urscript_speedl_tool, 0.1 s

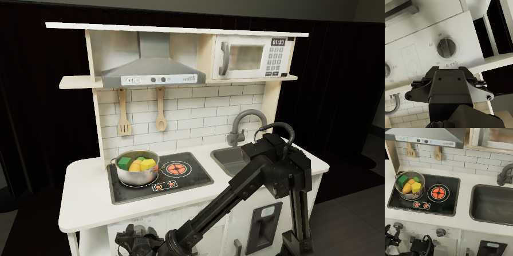R -97 419 392, -24 39 89, -95 -28 -13, 32. Camera 403, 2 39 92, 100 -4 0

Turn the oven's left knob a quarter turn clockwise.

speedl(in_tool([0.034, -0.017, 0.008, -0.02, -0.03, -0.20]), a=5)
rq_move(97)
